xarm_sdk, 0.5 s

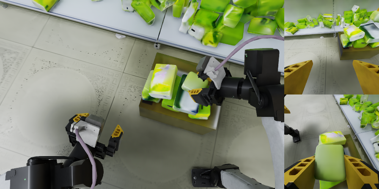R 286 -168 336, 34 70 -63, 89 -45 -2, 52. L 168 113 317, 85 -29 -45, -34 -94 -1, 93. Camera 64 -10 891, 32 1 -95, 1 -100 0
right.set_servo_cartesian([286.5, -168.2, 336.3, -178.1, -50.8, 61.7])
right.set_gripper_position(474)
left.set_servo_cartesian([167.8, 113.5, 317.2, -178.1, -63.4, -21.3])
left.set_gripper_position(842)

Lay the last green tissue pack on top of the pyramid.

right.set_servo_cartesian([304.0, -132.4, 318.7, -179.8, -53.9, 62.4])
right.set_gripper_position(108)
left.set_servo_cartesian([167.7, 113.3, 317.2, -178.2, -63.4, -21.2])
left.set_gripper_position(850)
